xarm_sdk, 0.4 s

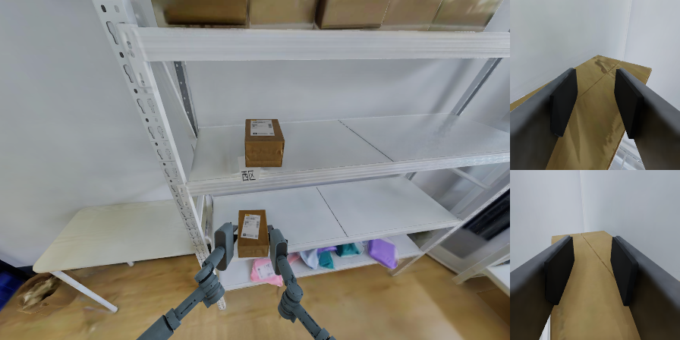R 651 -80 147, 92 17 -35, -35 -2 -94, 37. L 647 83 150, 82 -22 -53, 55 2 84, 37. Base. Camera 168 -1 883, 80 -1 -61, 0 -100 1
right.set_servo_cartesian([651.0, -80.2, 147.3, -110.3, 2.3, -80.4])
right.set_gripper_position(354)
left.set_servo_cartesian([646.8, 82.6, 150.3, 122.4, 7.8, 79.7])
left.set_gripper_position(362)
base.move(0.0, 0.0, 0.0)

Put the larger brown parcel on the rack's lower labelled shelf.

right.set_servo_cartesian([672.3, -85.0, 147.0, -110.2, 2.3, -79.6])
right.set_gripper_position(347)
left.set_servo_cartesian([665.9, 77.7, 150.1, 122.0, 7.6, 80.3])
left.set_gripper_position(346)
base.move(-0.1, 0.1, 0.0)
